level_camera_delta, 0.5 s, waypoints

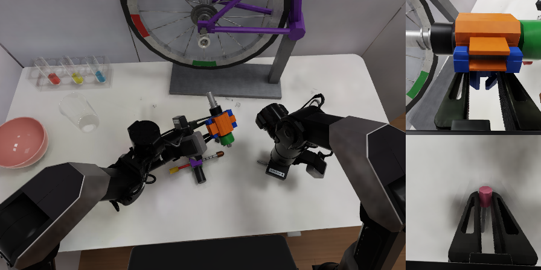R 205 682 216, 7 100 -2, -41 1 -91, 11. L 24 545 278, 83 14 54, 37 57 -73, 30. Camera 696, 0 91 42, 100 0 0

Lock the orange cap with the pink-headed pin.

R479409511527455505489 L500500500500500500470
